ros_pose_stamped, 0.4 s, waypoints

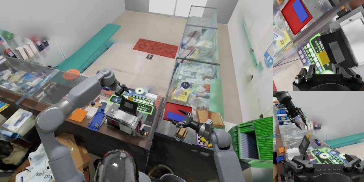R 412 -333 338, 73 65 -23, 66 -75 -4, 102. L 601 -26 330, 28 -39 -88, -51 71 -48, 41. Camera -105 -49 1154, 67 -5 -74, -6 -100 1
right_pose: {position: {x: 0.4120, y: -0.3328, z: 0.3384}, orientation: {x: -0.738, y: -0.263, z: -0.576, w: 0.232}}
right_gripper: {position: 0.1018}
left_pose: {position: {x: 0.6005, y: -0.0260, z: 0.3297}, orientation: {x: -0.297, y: 0.923, z: -0.233, w: 0.076}}
left_gripper: {position: 0.0407}

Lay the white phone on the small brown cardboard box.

right_pose: {position: {x: 0.4729, y: -0.1766, z: 0.3228}, orientation: {x: -0.741, y: -0.368, z: -0.485, w: 0.285}}
left_pose: {position: {x: 0.6005, y: -0.0260, z: 0.3297}, orientation: {x: -0.297, y: 0.923, z: -0.234, w: 0.076}}
left_gripper: {position: 0.0416}
